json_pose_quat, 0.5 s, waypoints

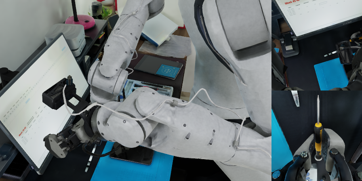R 370 159 23, 27 0 -96, 96 -1 27, 11. L 353 341 213, 78 -23 -58, -29 -96 -2, 120. Camera 84 735 705, 18 -75 -63, -97 -23 0
{"right": {"position": [0.370, 0.159, 0.023], "rotation": [0.098, 0.704, 0.697, 0.097], "gripper": 0.011}, "left": {"position": [0.353, 0.341, 0.213], "rotation": [0.060, 0.879, -0.135, 0.453], "gripper": 0.120}}

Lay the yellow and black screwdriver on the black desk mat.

{"right": {"position": [0.369, 0.160, 0.017], "rotation": [0.099, 0.704, 0.697, 0.097], "gripper": 0.000}}
